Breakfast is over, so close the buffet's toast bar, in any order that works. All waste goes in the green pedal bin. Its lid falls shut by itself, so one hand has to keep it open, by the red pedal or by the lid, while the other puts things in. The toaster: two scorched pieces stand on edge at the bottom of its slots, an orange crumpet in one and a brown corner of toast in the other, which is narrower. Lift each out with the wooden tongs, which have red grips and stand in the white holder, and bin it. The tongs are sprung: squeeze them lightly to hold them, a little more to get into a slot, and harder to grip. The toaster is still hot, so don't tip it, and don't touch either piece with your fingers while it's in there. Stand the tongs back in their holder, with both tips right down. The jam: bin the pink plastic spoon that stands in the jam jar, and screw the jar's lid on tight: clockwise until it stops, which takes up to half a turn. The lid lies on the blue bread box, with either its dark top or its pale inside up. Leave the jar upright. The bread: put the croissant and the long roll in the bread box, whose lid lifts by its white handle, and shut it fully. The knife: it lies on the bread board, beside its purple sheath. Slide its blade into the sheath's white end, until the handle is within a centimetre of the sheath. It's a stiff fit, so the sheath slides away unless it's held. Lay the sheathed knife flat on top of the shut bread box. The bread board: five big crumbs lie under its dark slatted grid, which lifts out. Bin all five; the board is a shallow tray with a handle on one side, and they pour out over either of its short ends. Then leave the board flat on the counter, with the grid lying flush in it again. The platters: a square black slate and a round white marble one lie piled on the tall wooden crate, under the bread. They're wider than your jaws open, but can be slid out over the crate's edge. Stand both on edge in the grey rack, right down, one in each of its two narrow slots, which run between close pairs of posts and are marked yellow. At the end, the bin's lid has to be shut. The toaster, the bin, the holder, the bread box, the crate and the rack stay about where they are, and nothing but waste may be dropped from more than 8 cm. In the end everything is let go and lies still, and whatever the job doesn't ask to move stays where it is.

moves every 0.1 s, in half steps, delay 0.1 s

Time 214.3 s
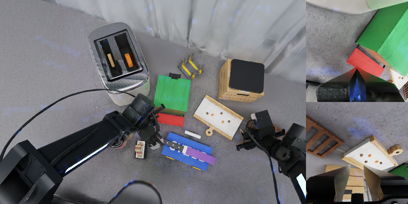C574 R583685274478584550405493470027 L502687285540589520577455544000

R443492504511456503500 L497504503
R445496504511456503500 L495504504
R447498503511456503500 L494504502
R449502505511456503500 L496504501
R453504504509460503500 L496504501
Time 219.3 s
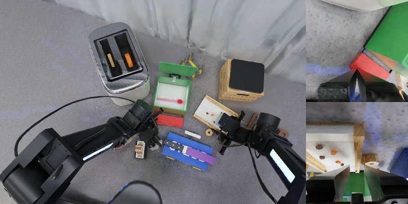C574 R558696279443572539444500417020 L502697285543587523576452543000

R507520494496502493486 L486526489496500507500
R508520493495502491500 L486526489496500507500
R508520493493502492500 L486526489496498507500
R508520491494502493500 L486524488494500508500
R508520491494502493500 L486524488494500508500
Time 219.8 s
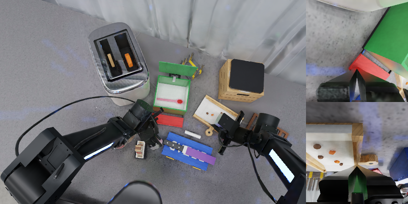C574 R558696279442572539444500417000 L502697285543587524576451543000

R508520493493502492500 L486524488494500508500
R510520493493502492500 L486524488494500508500
R508520491493502492500 L486524488494500508500
R508520491494502493500 L486524488494498508500
R508520493494502493500 L486524488494500508500
R508520493493502492500 L486524488494500508500
R508520491493502492500 L486524488494500508500
R508520491493502492500 L486524488494500508500
R508520493494502493500 L486524488494500508500
R508520493494502493500 L486524488494500508500
R508520491493502492500 L486524488494500508500
R508520491493502492500 L486524488494500508500
R508520493493502492527 L486524488494500508500
R508520493494502493527 L486524488496500507500
R508520491494502493519 L486524488496500507500
R504520484491502497500 L486524488496500507500
R504520484491502497500 L486524488494498508500
